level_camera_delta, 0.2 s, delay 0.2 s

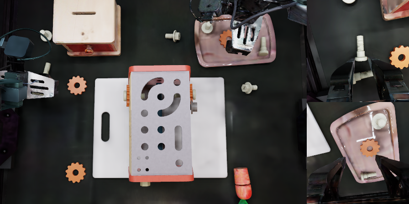R 198 630 238, -5 100 -6, 21 7 97, 61. L -308 680 143, 4 93 38, 99 1 -13, 23. Camera 698, -1 99 12, 100 1 0

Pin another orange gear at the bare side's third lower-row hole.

R508519520507501496501 L500500500500500500477
